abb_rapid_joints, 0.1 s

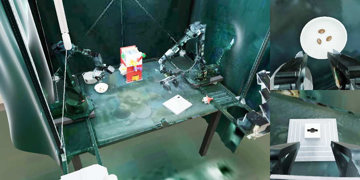R joints 2 10 29 46 70 -128, -150 -159 105, -68 -19 -71, -28 96 1, 54. L joints 42 -7 42 1 52 77, 186 268 83, 2 -3 -100, -80 60 -4, 36. Camera -1021 484 936, 73 -30 -62, -38 -93 0
T_ROB_R: MoveAbsJ [1.6,10.2,28.7,46.5,70.2,-128.5], vmax, fine, tool0;
T_ROB_R: g_MoveTo 54.5;
T_ROB_L: MoveAbsJ [42.3,-7.0,42.4,0.7,52.1,77.4], vmax, fine, tool0;
T_ROB_L: g_MoveTo 35.7;

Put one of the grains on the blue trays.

T_ROB_R: MoveAbsJ [2.5,11.3,29.5,47.3,68.9,-128.8], vmax, fine, tool0;
T_ROB_R: g_MoveTo 55.1;
T_ROB_L: MoveAbsJ [42.7,-4.7,43.5,0.7,50.9,77.6], vmax, fine, tool0;
T_ROB_L: g_MoveTo 36.8;
